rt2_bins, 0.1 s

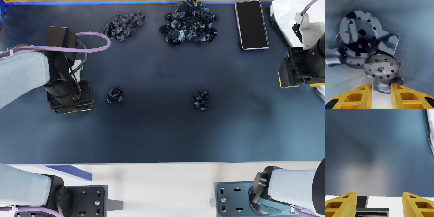R 232 -304 144, 0 0 -100, 1 -100 0, 45. L 236 201 15, 0 -1 -100, 14 -99 1, 15. Camera -12 -23 701, 33 2 -95, -2 -100 -3

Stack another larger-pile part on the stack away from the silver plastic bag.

0 128 128 128 128 128 128 132 130 125 139 128 129 104 255
